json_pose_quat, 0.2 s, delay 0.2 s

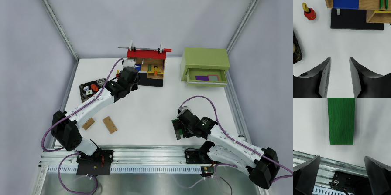R 120 -200 68, 37 12 -92, 28 -96 -1, 86. L 364 103 221, 82 -6 -56, -6 -100 2, 36. Camera -174 2 951, 51 1 -86, 1 -100 -1
{"right": {"position": [0.120, -0.200, 0.068], "rotation": [0.035, -0.970, -0.139, -0.196], "gripper": 0.086}, "left": {"position": [0.364, 0.103, 0.221], "rotation": [0.022, 0.884, -0.020, 0.467], "gripper": 0.036}}

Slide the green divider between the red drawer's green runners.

{"right": {"position": [0.140, -0.189, 0.034], "rotation": [0.045, -0.966, -0.140, -0.212], "gripper": 0.087}, "left": {"position": [0.364, 0.102, 0.221], "rotation": [0.022, 0.884, -0.019, 0.467]}}
